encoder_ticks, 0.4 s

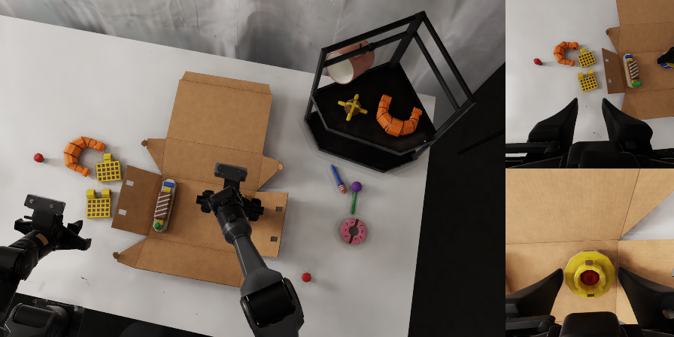R joints 39 118 -84 -7 50 38, 365 -59 27, 17 0 -99, 4 -100 0, 95. L joints -1 52 -35 -5 46 6, 223 282 162, 50 -3 -86, -7 -100 0, 43. Camera 122 -165 1272, 27 6 -96, 21 -98 0
2489,3395,1093,1970,2620,2477,95,2033,2639,1652,1988,2572,2115,43

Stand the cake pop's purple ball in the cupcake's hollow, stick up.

2478,3324,1072,1956,2665,2478,96,2033,2639,1652,1988,2572,2115,43
